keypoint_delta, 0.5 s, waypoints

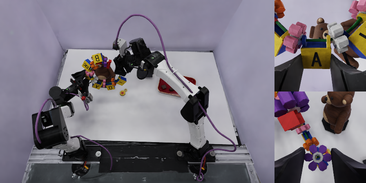R -96 678 546, -80 51 32, 43 10 90, 44. L -270 727 540, 74 -7 67, 20 97 -11, 43. Camera 949, 0 86 52, 100 0 0

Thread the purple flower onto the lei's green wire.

R502520499499491508489491490 L500500499491458506508542496
